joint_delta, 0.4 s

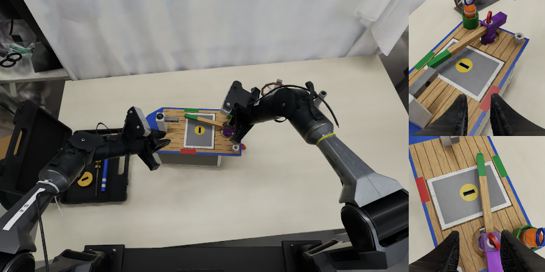R joints 15 95 -77 27 52 -58, 361 -87 244, 31 49 -82, 90 -43 8, 35. L joints -9 81 -48 -67 43 95, 309 102 234, 39 -69 -61, -87 -49 0, 21. Camera 0 -11 866, 45 0 -90, -3 -100 -1

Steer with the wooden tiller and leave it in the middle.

R598682262367575625501 L639372599490571521501
